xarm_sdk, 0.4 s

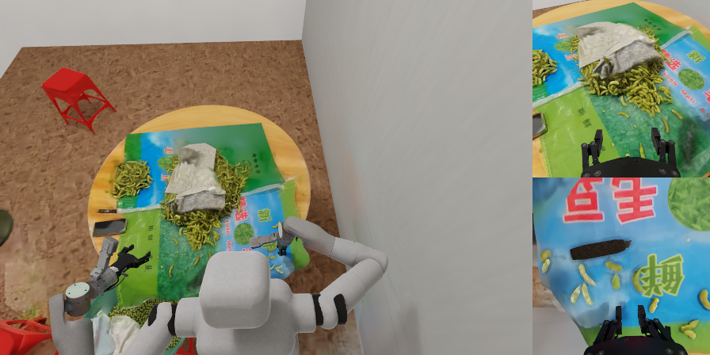R 293 -135 57, 1 12 -99, 100 8 2, 22. L 258 418 243, 73 -35 -59, -41 -91 2, 70. Camera -83 -47 1302, 52 -3 -85, -6 -100 0
right.set_servo_cartesian([293.3, -135.4, 56.6, 179.1, -7.0, 94.9])
right.set_gripper_position(272)
left.set_servo_cartesian([258.2, 417.9, 243.2, 177.6, -54.1, -22.6])
left.set_gripper_position(850)

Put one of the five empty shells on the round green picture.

right.set_servo_cartesian([273.3, -101.7, 36.0, 178.7, -0.8, 99.7])
right.set_gripper_position(254)
